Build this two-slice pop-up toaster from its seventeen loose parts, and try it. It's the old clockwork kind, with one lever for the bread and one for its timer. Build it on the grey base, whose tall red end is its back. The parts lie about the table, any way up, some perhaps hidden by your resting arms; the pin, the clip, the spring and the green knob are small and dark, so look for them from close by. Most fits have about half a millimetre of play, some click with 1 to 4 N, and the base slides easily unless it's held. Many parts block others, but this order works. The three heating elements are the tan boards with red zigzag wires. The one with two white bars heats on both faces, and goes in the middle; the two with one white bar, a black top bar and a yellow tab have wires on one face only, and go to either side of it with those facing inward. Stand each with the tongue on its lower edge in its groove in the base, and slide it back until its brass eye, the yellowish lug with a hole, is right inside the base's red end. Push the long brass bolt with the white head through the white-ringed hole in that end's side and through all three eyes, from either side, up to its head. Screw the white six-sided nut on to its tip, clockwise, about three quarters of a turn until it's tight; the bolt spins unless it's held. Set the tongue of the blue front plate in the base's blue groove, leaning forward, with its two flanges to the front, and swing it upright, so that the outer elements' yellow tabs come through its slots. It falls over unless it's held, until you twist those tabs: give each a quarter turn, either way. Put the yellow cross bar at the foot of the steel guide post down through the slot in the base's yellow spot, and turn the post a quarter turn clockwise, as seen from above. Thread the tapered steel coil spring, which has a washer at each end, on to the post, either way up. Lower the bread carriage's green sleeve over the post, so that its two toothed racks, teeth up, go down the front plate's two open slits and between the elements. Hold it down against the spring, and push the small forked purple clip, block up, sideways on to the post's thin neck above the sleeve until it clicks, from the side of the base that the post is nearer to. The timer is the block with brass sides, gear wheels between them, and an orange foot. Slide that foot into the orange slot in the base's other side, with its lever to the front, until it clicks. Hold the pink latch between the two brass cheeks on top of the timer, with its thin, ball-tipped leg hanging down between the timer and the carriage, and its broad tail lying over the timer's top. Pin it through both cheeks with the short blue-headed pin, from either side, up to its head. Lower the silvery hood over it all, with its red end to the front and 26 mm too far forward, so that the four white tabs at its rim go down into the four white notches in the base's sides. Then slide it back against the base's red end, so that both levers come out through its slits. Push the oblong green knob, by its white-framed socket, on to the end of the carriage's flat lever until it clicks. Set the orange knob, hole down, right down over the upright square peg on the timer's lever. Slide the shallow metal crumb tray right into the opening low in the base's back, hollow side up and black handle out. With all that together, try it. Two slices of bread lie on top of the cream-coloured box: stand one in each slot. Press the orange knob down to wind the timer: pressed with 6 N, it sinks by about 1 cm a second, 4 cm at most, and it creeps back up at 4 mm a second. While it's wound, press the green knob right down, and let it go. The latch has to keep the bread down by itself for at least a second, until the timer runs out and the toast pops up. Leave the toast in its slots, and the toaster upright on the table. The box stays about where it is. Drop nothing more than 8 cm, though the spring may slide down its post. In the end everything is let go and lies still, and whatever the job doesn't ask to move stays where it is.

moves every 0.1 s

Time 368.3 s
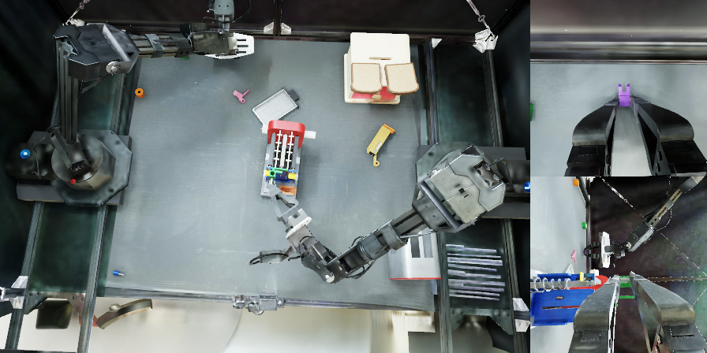C575 R496719304440501580500400501010 L467759413498587550600501501011

L502473495
L507457479498509500490
L514447464497517499490
L516454443495525499490
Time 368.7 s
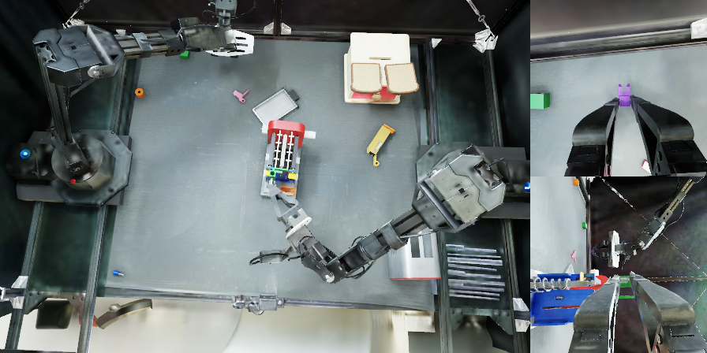C575 R496719304440501580500400501010 L468749407501588548600503491011

L514467430494529500490
L510480422494533500490
L508487420494535500490
L508492420495536499490
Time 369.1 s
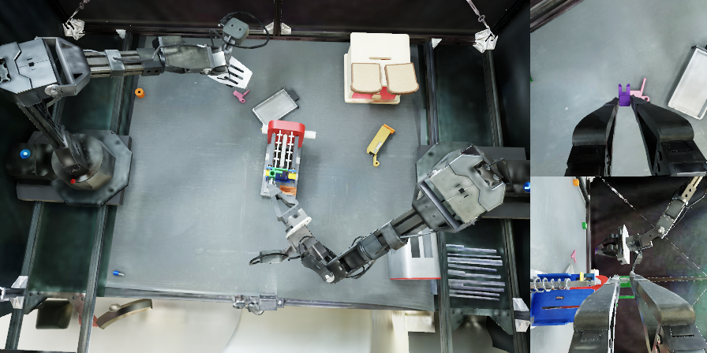C575 R496719304440501580500400501010 L472740382517591537588503452011

L509495421495537498490
L511495421496540498490
L513495421497541497490
L514494422498541496490
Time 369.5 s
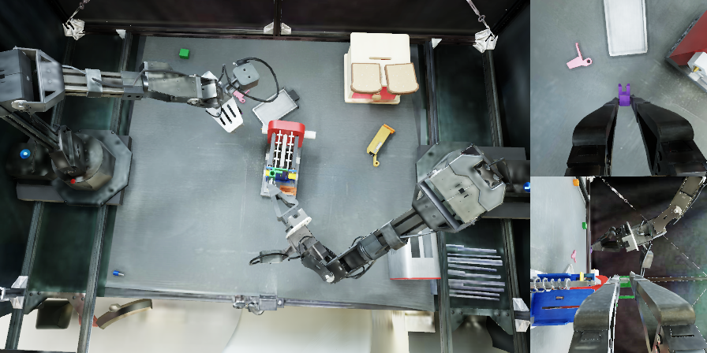C575 R496719304440501580500400501010 L476738351533593518548499412011

L515494423498541494490
L513493432499536494490
L512492439499532494490
L510493450499526494490
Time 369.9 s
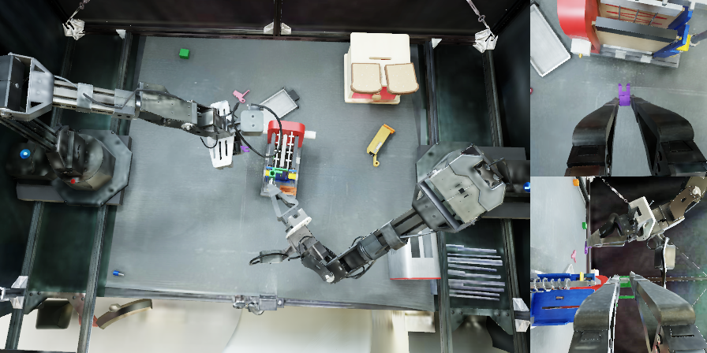C575 R496719304440501580500400501010 L480736327543590500503498400011

L508494457499522495490
L506495468500516495490
L504495475500512496490
L502496485500506497490
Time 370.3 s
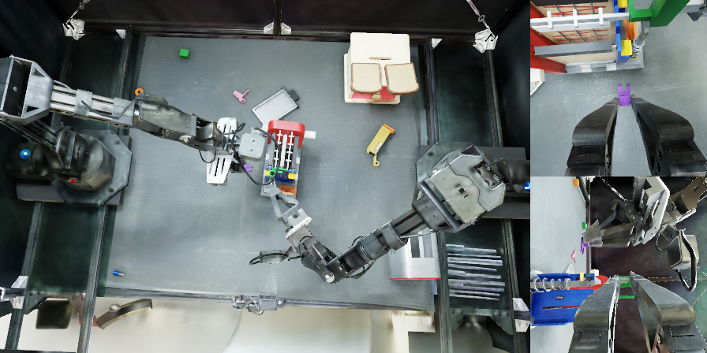C575 R496719304440501580500400501010 L482734317546589491483499401011

L501498493
L501499497
L500499498
hold
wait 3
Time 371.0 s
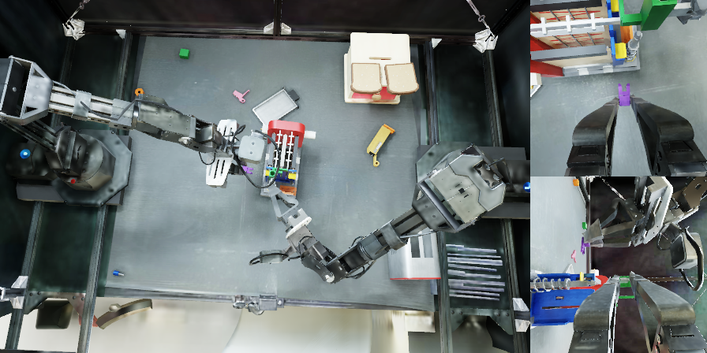C575 R496719304440501580500400501010 L482734316547588490482499402011

hold
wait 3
R500500501
R500501502
R500503503
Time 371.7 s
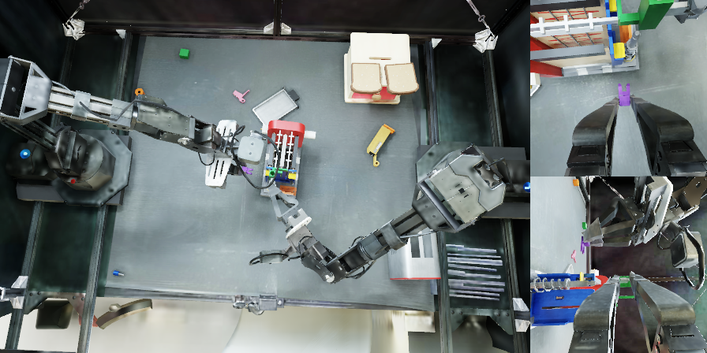C575 R496719304440501580500400501010 L482734316547588490482499402011

R501505502501500499491
R501507502
R500509502
R501510502
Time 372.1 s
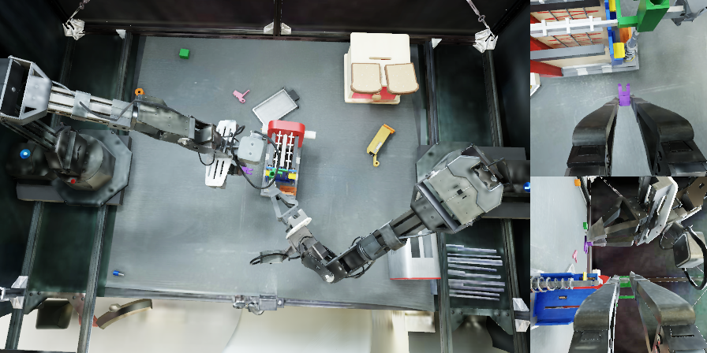C575 R496720304439501580500400501010 L482734315547588490482499402011

R501509502
R501507502
R501505502
R500503502
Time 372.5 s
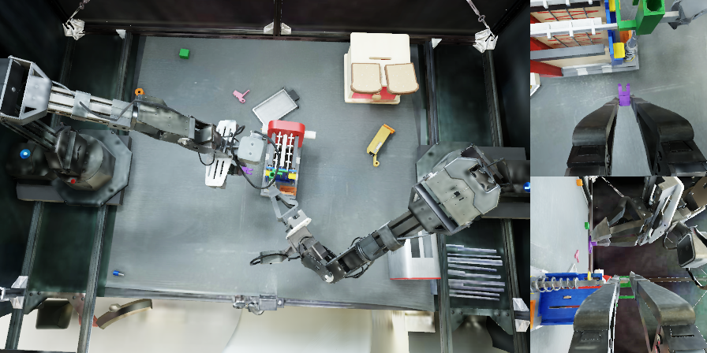C575 R496722304439501580499400501010 L482734315547588490482499402011

R501503502
R501503502
R501503502
R501503502
R501503502
R500502502
R500501502
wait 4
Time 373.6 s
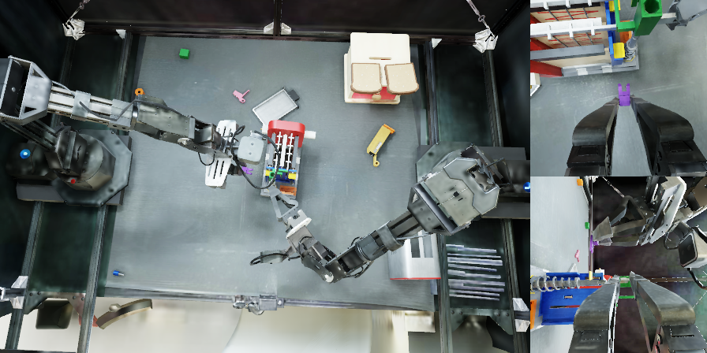C575 R496722304439501580499400501010 L482734315547588490482499402011

hold
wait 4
R500501501
R500503500
R500504500
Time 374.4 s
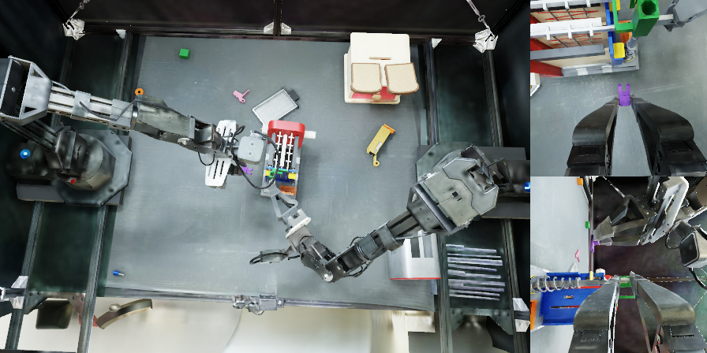C575 R496723304440501580499400501010 L482734315547588490482499402011

R500504501
R500503501
hold
hold
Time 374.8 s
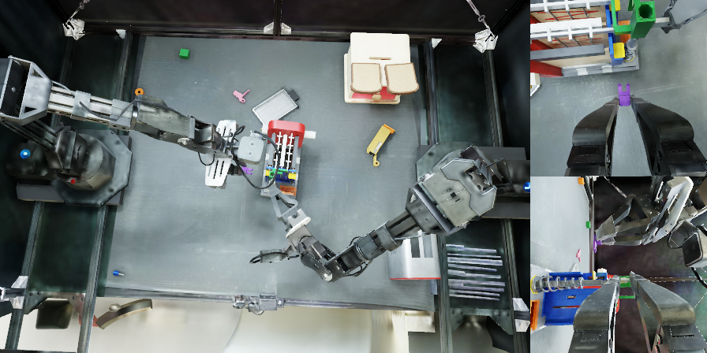C575 R496723305440501580499400501010 L482734315547588490482499402011

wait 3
R500502499
R500504500
R500505500
R500505500
R500505499
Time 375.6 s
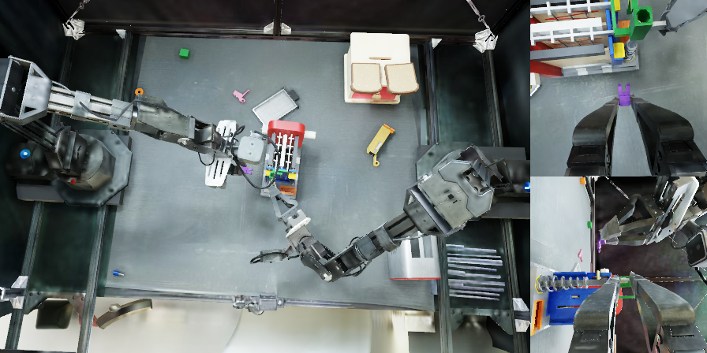C575 R496725305440501580499400500010 L482734315547588490482499402011

R500505500
R500505499
R500505499
R500502500
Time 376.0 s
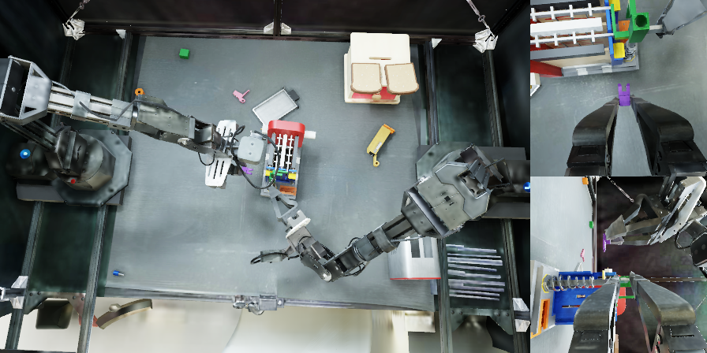C575 R496727305440501580499400500010 L482734315547588490482499402011

hold
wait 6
R501502500
R501503500
R502504499
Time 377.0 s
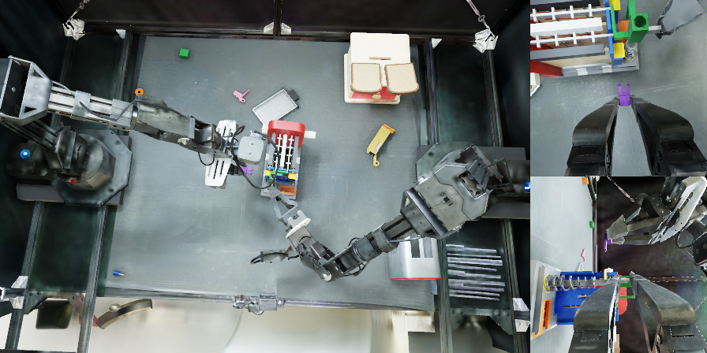C575 R496728305440501580499400501010 L482734315547588490482499402011

R502505499500501500491
R503505499
R503505498
R502505498
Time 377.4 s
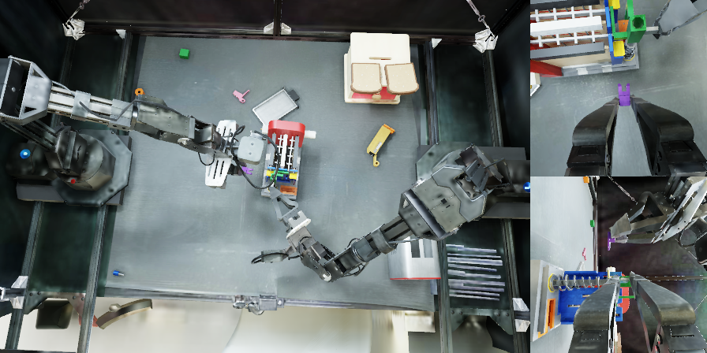C575 R497729305440500580499400500010 L482734315547588490482499402011

R502506498
R502506498
R501506498
R501506498
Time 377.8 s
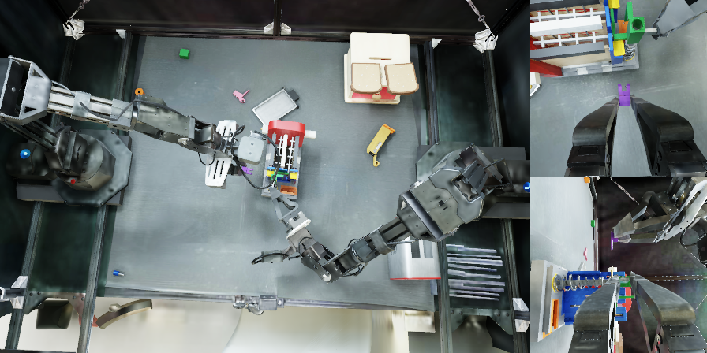C575 R497730305440500580500400500010 L482734315547588490482499402011

R501507499
R501508498
R501510498
R501509498
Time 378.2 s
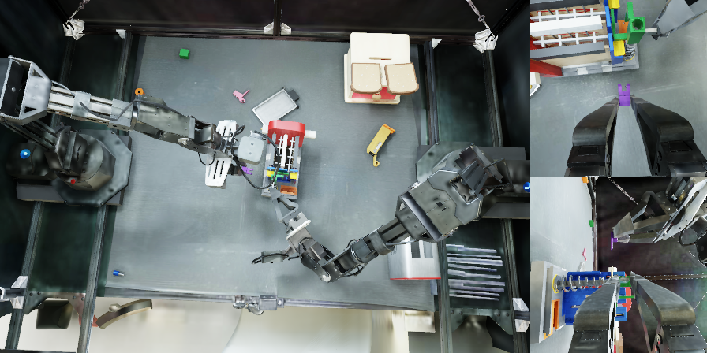C575 R497731305440498580501400499010 L482734315547588490482499402011

R501509499
R501508499
R501508499
R501508499
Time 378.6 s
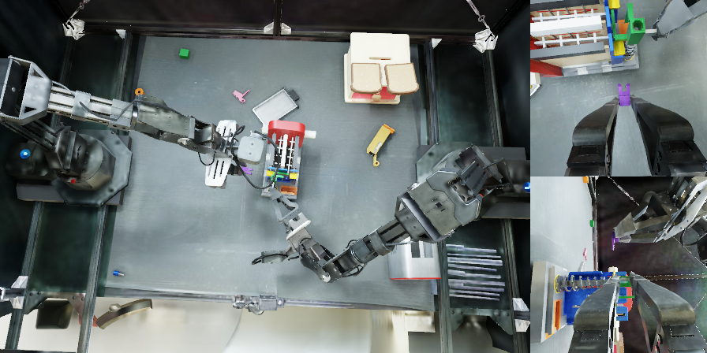C575 R497731304440499580501400499010 L482734315547588490482499402011

R501507499
R501505499
R501504499
R501502500
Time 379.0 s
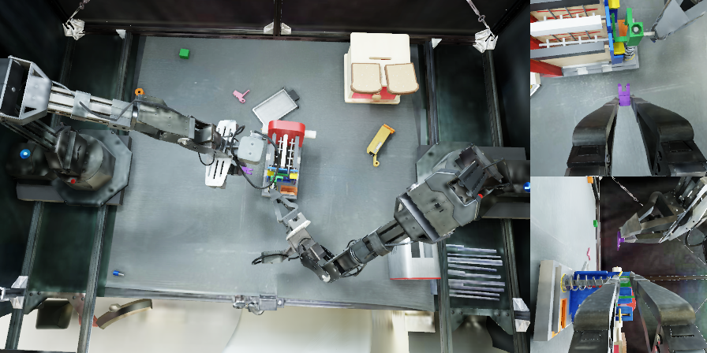C575 R497733304440500580500400500010 L482734315547588490482499402011

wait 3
R501502500
R501503499
R501504499
R502505499499499500491
